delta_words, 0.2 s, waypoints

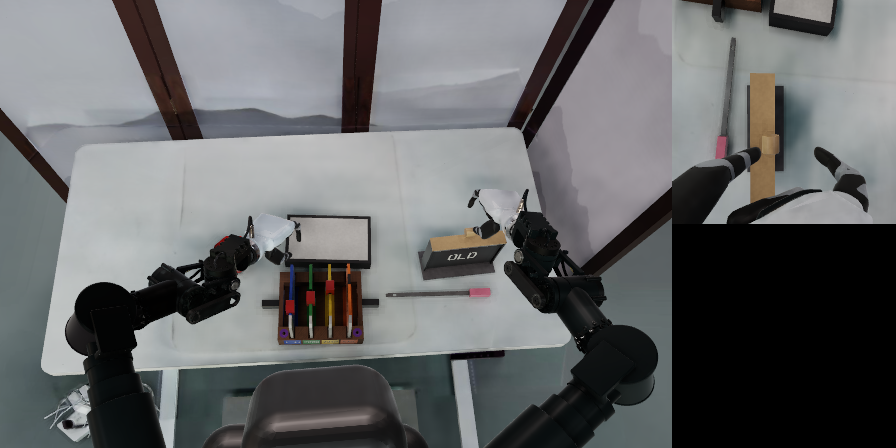R 309 1072 529, -35 94 4, -12 -8 99, 46, tips -32 124 186, -37 184 193, -34 130 137, -57 132 135, -75 133 133. L -71 1143 488, 49 86 -12, 46 -14 88, 31, tips 48 127 182, 54 173 190, 48 129 136, 70 131 131, 89 132 128. Camera 1275, 2 90 43, 100 -2 0

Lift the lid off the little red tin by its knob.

R right 0 tipaway 0 open 5t500501500i500498500 L left 65 down 30 away 24 tipnear 4 ccw 20 open 5t500501500i500499500l500500500
